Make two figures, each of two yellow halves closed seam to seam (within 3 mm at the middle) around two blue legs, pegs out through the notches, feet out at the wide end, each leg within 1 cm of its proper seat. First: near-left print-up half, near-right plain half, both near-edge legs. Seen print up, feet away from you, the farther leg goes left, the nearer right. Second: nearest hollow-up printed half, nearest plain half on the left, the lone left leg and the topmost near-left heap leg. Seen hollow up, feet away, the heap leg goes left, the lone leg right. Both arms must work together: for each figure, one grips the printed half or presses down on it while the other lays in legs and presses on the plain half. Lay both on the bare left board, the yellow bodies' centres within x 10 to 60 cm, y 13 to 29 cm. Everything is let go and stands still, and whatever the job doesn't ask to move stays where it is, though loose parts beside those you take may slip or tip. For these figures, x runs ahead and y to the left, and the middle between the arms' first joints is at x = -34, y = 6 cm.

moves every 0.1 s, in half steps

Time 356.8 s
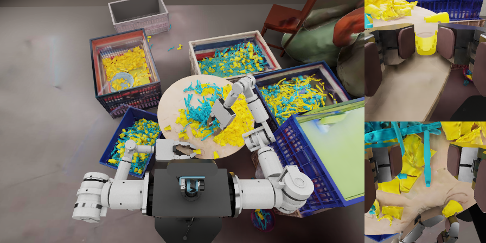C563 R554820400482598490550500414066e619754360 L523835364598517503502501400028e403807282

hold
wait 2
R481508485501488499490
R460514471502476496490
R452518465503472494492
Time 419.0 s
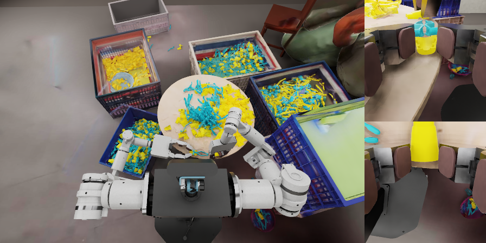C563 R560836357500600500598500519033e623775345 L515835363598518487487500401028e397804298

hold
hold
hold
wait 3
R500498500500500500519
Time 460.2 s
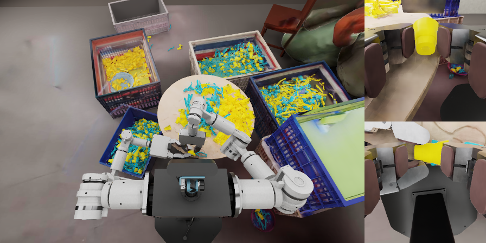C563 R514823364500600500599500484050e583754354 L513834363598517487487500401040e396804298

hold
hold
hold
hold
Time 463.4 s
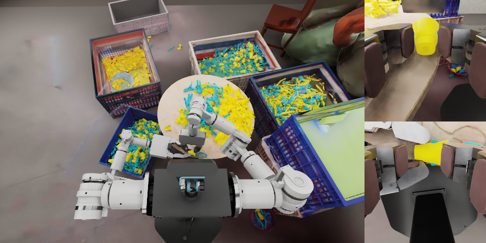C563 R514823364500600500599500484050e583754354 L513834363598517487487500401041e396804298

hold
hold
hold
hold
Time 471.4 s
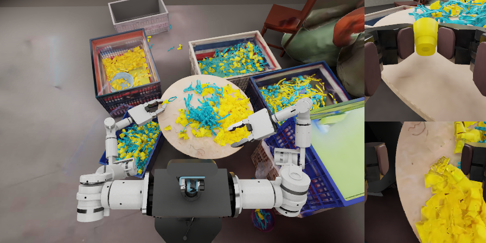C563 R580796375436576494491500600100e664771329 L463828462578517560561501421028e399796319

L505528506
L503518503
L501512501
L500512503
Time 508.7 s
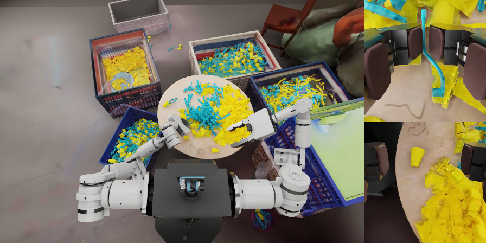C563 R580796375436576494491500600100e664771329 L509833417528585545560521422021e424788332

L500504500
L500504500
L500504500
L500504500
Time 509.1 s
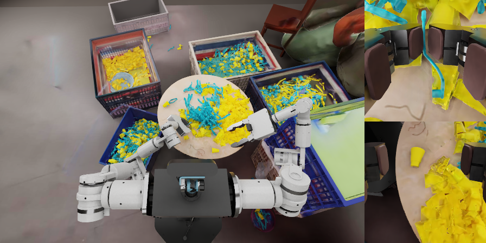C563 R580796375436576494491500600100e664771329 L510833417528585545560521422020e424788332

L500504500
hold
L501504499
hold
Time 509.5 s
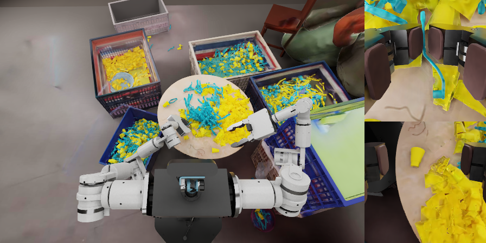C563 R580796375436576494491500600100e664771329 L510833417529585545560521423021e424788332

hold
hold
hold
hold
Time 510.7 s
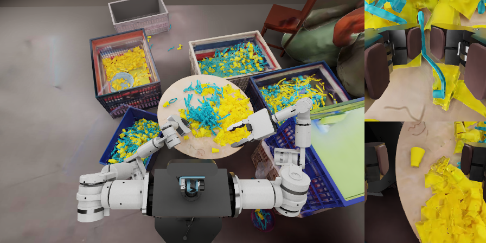C563 R580796375436576494491500600100e664771329 L510834417529585545560521422022e424789331

hold
hold
hold
hold
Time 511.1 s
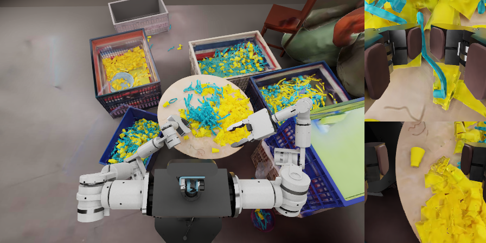C563 R580796375436576494491500600100e664771329 L510834417529585545560521422021e424789331

hold
hold
hold
hold
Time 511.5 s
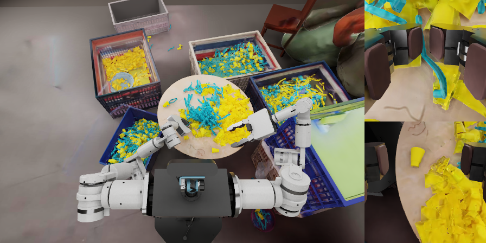C563 R580796375436576494491500600100e664771329 L510834417529585545560521422021e424789331

hold
hold
hold
hold
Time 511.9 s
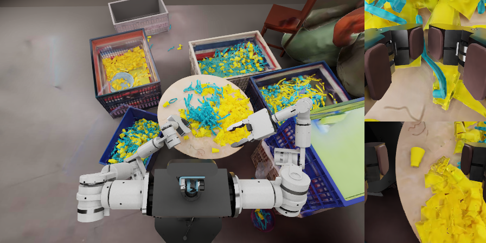C563 R580796375436576494491500600100e664771329 L510834417529585545560521422021e424789331

hold
hold
hold
hold
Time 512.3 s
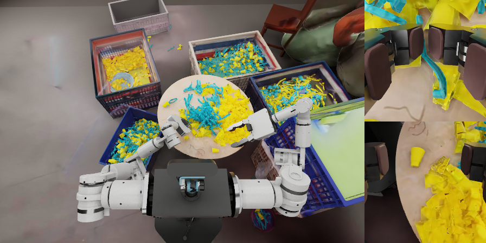C563 R580796375436576494491500600100e664771329 L510834417529585545560521422021e424789331

hold
hold
hold
hold
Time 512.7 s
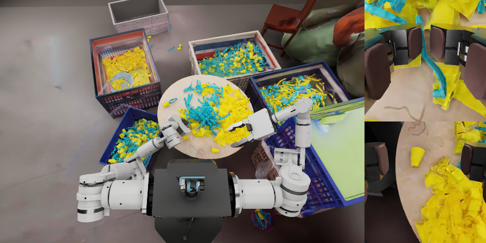C563 R580796375436576494491500600100e664771329 L510834417529585545560521422022e424789331

hold
hold
hold
hold
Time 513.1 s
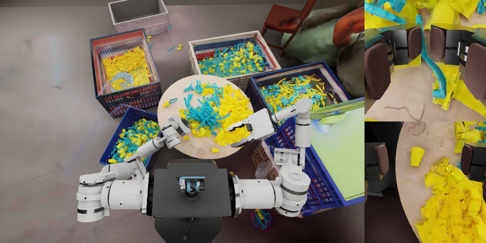C563 R580796375436576494491500600100e664771329 L510834417529585545560521422022e424789331

hold
hold
hold
hold
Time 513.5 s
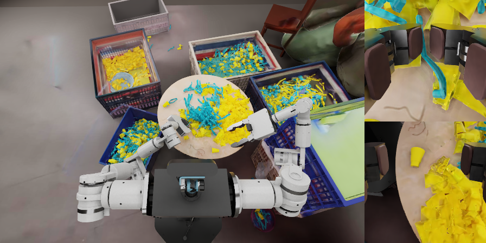C563 R580796375436576494491500600100e664771329 L510834417529585545560521422021e424789331

hold
hold
hold
hold
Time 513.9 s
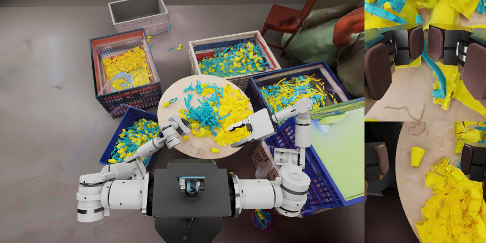C563 R580796375436576494491500600100e664771329 L510834417529585545560521422021e424789331

hold
hold
hold
hold
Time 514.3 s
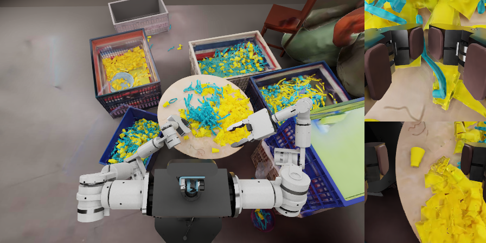C563 R580796375436576494491500600100e664771329 L510834417529585545560521422021e424789331

hold
hold
hold
hold
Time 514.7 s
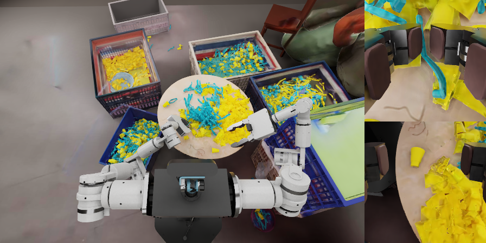C563 R580796375436576494491500600100e664771329 L510834417529585545560521422022e424789331

hold
hold
hold
hold
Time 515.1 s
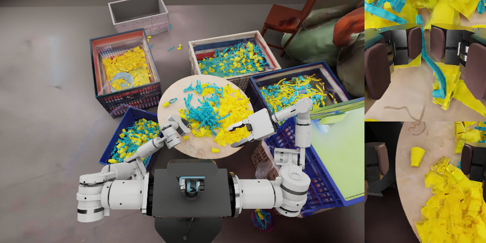C563 R580796375436576494491500600100e664771329 L510834417529585545560521422022e424789331

hold
hold
hold
hold
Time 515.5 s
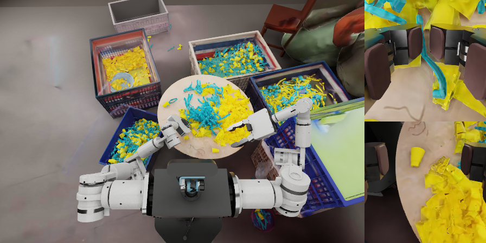C563 R580796375436576494491500600100e664771329 L510834417529585545560521422021e424789331

hold
hold
hold
hold
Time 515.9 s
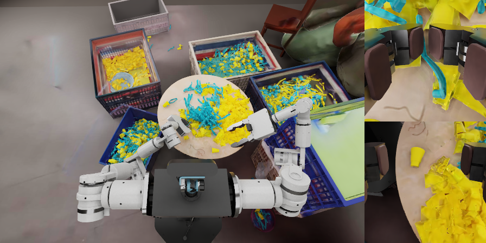C563 R580796375436576494491500600100e664771329 L510834417529585545560521422021e424789331

hold
hold
hold
hold
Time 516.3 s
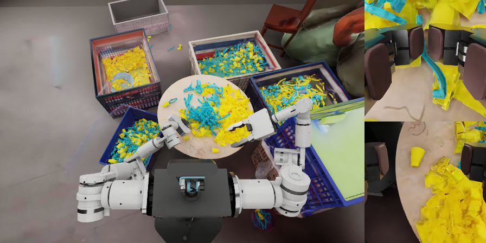C563 R580796375436576494491500600100e664771329 L510834417529585545560521422021e424789331

hold
hold
hold
hold
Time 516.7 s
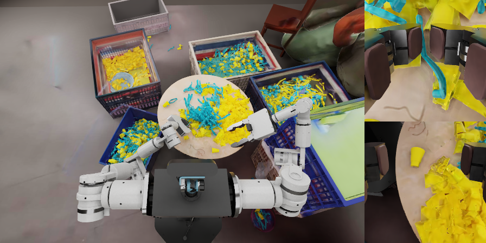C563 R580796375436576494491500600100e664771329 L510834417529585545560521422022e424789331

hold
hold
hold
hold
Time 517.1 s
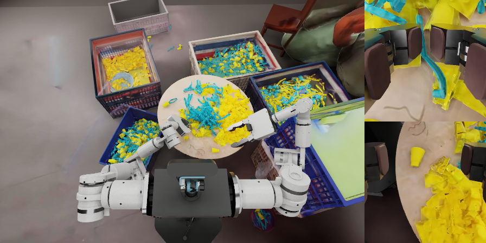C563 R580796375436576494491500600100e664771329 L510834417529585545560521422022e424789331

hold
hold
hold
hold
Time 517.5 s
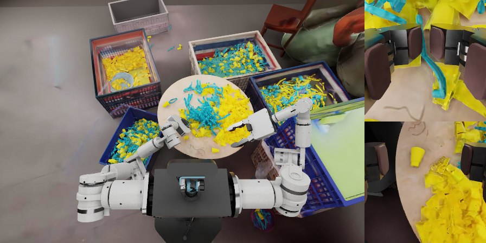C563 R580796375436576494491500600100e664771329 L510834417529585545560521422021e424789331

hold
hold
hold
hold
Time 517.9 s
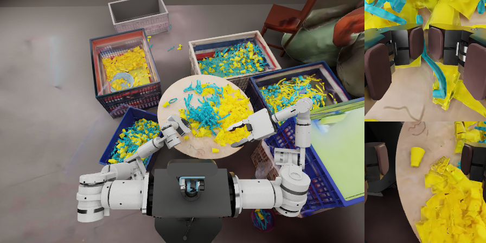C563 R580796375436576494491500600100e664771329 L510834417529585545560521422020e424789331

hold
hold
hold
hold
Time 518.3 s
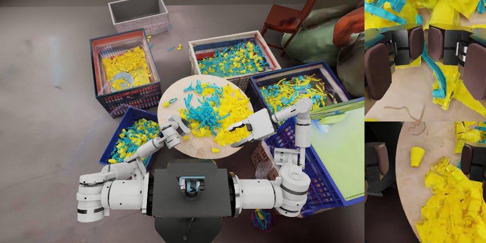C563 R580796375436576494491500600100e664771329 L510834417529585545560521422021e424789331

hold
hold
hold
hold
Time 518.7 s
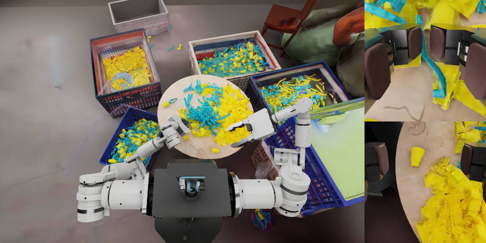C563 R580796375436576494491500600100e664771329 L510834417529585545560521422022e424789331

hold
L500496500
L499492501
L500486500
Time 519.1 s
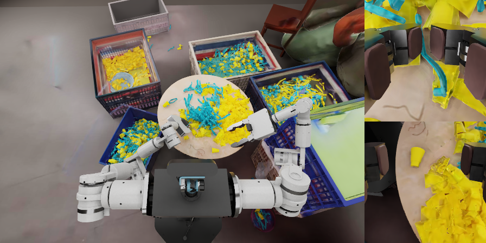C563 R580796375436576494491500600100e664771329 L510834417528585544559521422021e424788332

L500484500
L496486496492494500500
L490490492484486501505
L492488491485482498512
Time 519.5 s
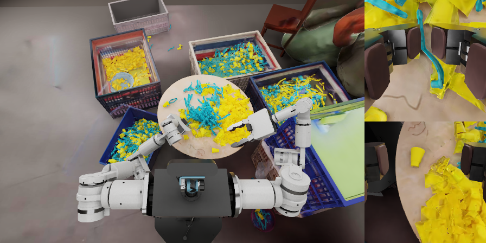C563 R580796375436576494491500600100e664771329 L508832415526588540564515425028e428786334

L492486488488482495510e506480522
L489488488489480494500e493484522
L485488492489480494500
L488488489489480494509
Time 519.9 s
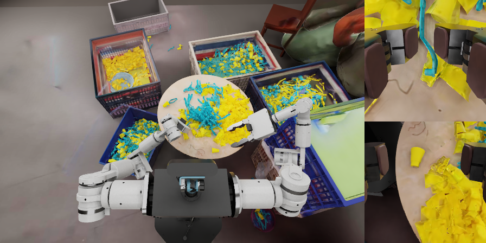C563 R580796375436576494491500600100e664771329 L505830412524591535575506435035e428783337

L488488489490480492513
L488490487492480488500e478500509
L488490487494480487500e464504508
L488494495499490496500
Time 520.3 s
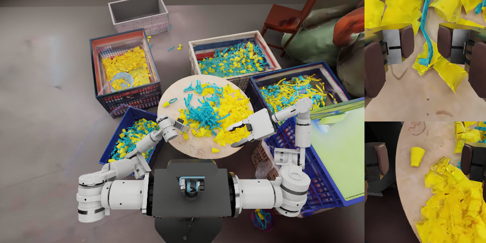C563 R580796375436576494491500600100e664771329 L503828410526591534584496446042e426783337

L497496500500498500505
hold
hold
hold
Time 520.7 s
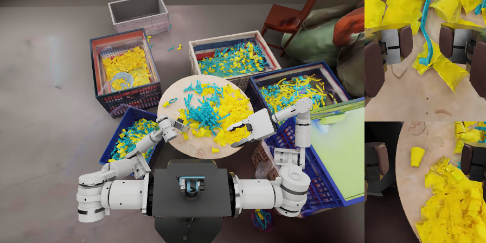C563 R580796375436576494491500600100e664771329 L503827410525591534584496446044e426783337

hold
hold
hold
hold
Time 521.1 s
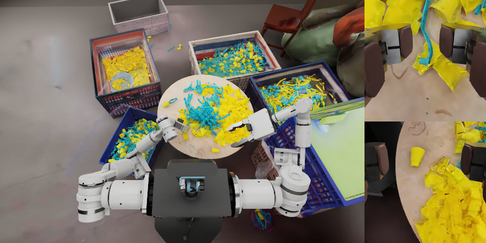C563 R580796375436576494491500600100e664771329 L503827410525591534584496446043e426783337

hold
hold
hold
hold
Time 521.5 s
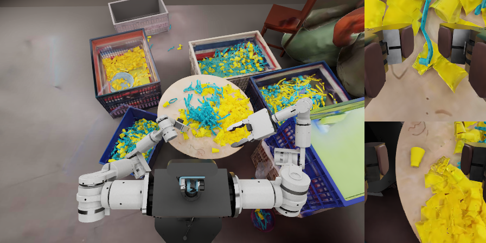C563 R580796375436576494491500600100e664771329 L503827410525591534584496446041e426783337

hold
hold
hold
hold
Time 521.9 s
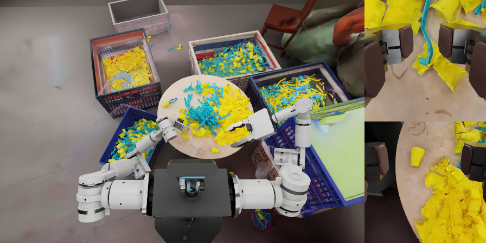C563 R580796375436576494491500600100e664771329 L503827410525591534584496446043e426783337

hold
hold
hold
hold
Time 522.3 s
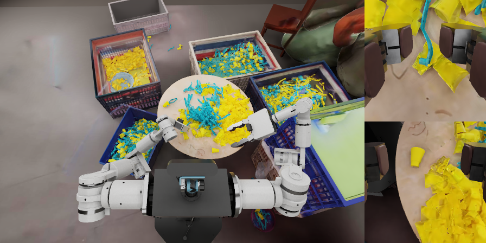C563 R580796375436576494491500600100e664771329 L503827410525591534584496446043e426783337

hold
hold
hold
hold
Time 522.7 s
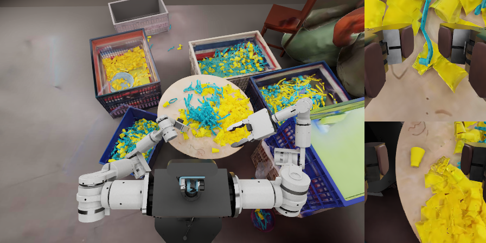C563 R580796375436576494491500600100e664771329 L503827410525591534584496446042e426783337

hold
hold
hold
hold
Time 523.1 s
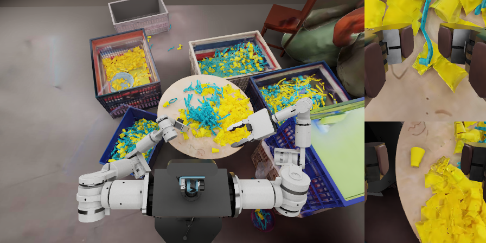C563 R580796375436576494491500600100e664771329 L503827410525591534584496446041e426783337

hold
hold
hold
hold
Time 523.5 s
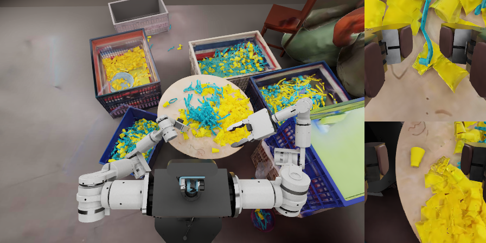C563 R580796375436576494491500600100e664771329 L503827410525591534584496446044e426783337

hold
hold
hold
hold
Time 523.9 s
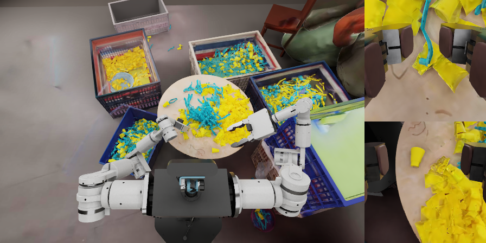C563 R580796375436576494491500600100e664771329 L503827410525591534584496446043e426783337

hold
hold
hold
hold
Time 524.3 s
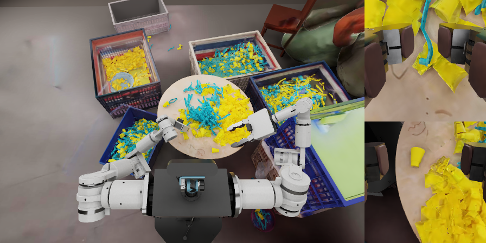C563 R580796375436576494491500600100e664771329 L503827410525591534584496446043e426783337

hold
hold
hold
hold
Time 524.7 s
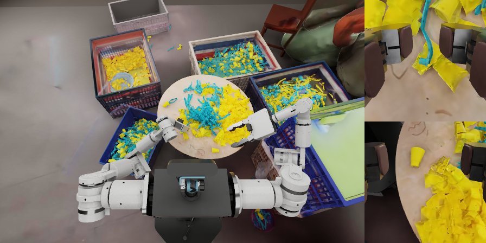C563 R580796375436576494491500600100e664771329 L503827410525591534584496446044e426783337

hold
hold
hold
hold
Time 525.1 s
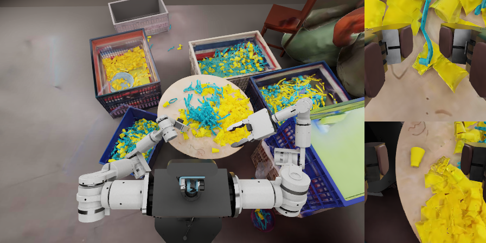C563 R580796375436576494491500600100e664771329 L503827410525591534584496446044e426783337

hold
hold
hold
hold
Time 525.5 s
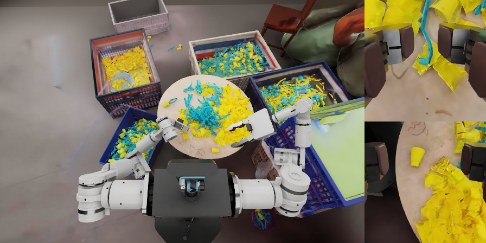C563 R580796375436576494491500600100e664771329 L503827410525591534584496446042e426783337

hold
hold
hold
hold
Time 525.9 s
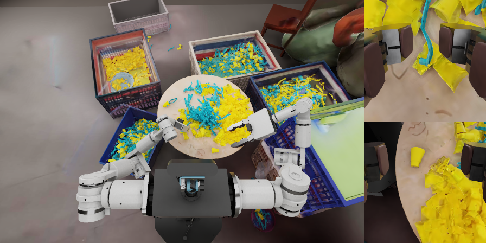C563 R580796375436576494491500600100e664771329 L503827410525591534584496446044e426783337

hold
hold
hold
L500502500501500499496
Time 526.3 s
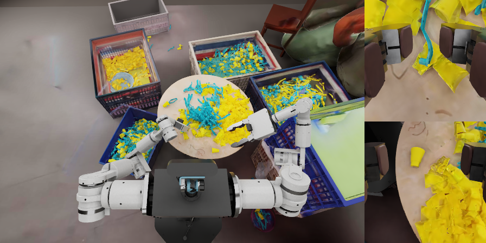C563 R580796375436576494491500600100e664771329 L503827410526590534584496446038e426783337

L501504501503500500493
L501506501
L503506500e480498507
L501506499501500499500e477498507
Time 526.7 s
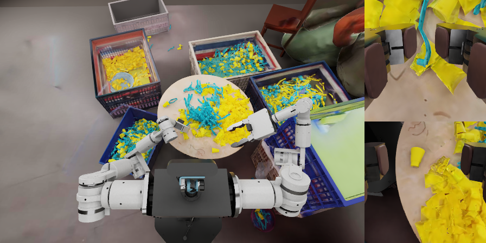C563 R580796375436576494491500600100e664771329 L504828409526590534584497446034e425783337

L497504503503500500505
L501506501
L501506501503500500500
hold
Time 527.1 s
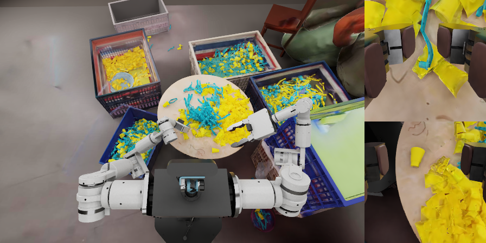C563 R580796375436576494491500600100e664771329 L504829411525590536584498446037e423784338

L499506499
L501504499
L501506499503498500500
L500506500
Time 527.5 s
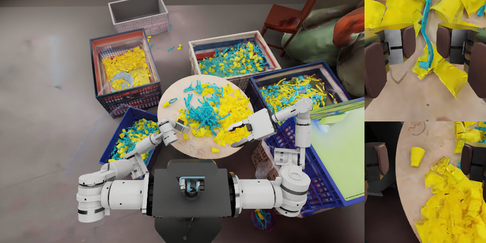C563 R580796375436576494491500600100e664771329 L504830411525589538585499447036e423784337

L500506500e493500501
L500506500
L500506500501500501500
L501506501
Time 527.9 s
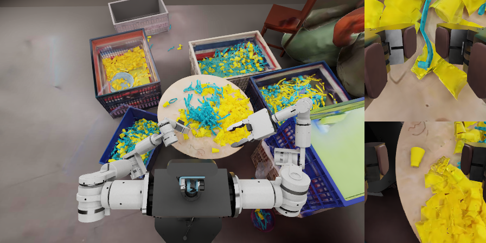C563 R580796375436576494491500600100e664771329 L504830410525589538585499447034e422785337

L501506501
L500504500
L500504500
L500506500503500500500
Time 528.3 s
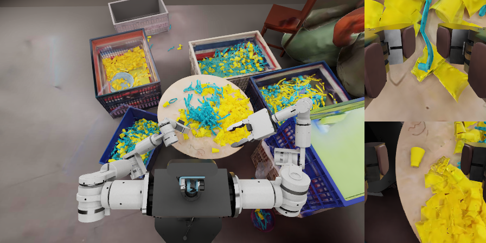C563 R580796375436576494491500600100e664771329 L504831411525589539585500447038e422785337

L501504499
L501506499
L501504501
L500506500e505508488
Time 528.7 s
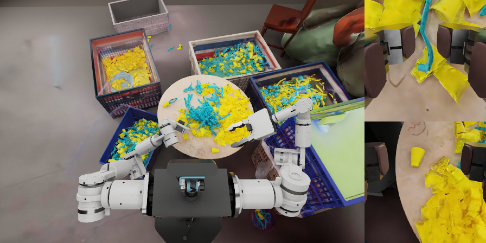C563 R580796375436576494491500600100e664771329 L504832411524589540585501447037e422785336

L500504500e505510488
L503506497
L501506499
hold
